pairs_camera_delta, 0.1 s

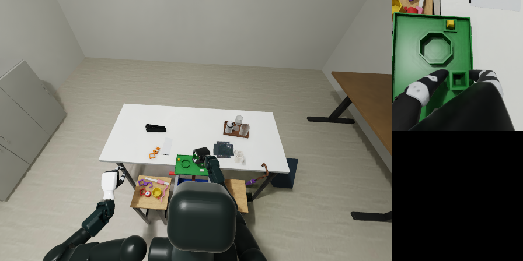R -20 176 1191, -53 37 76, 9 -87 49, 24, tips 8 73 188, 23 119 186, 7 87 132, -14 98 127, -34 112 121. L -401 223 1007, 52 -45 72, -50 -85 -17, 4, tips 12 108 177, 2 125 192, 15 94 146, 37 102 140, 57 114 132. Camera 1134, 2 -62 -78

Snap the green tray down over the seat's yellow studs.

R: position x=+0 y=+0 z=+0 rotation rx=+0.0 ry=+0.3 rz=-0.2 grip=+15 thumb thumb_x=+0 thumb_y=+0 thumb_z=+0 | L: position x=+0 y=+0 z=+0 grip=-1 thumb thumb_x=+0 thumb_y=+0 thumb_z=+0
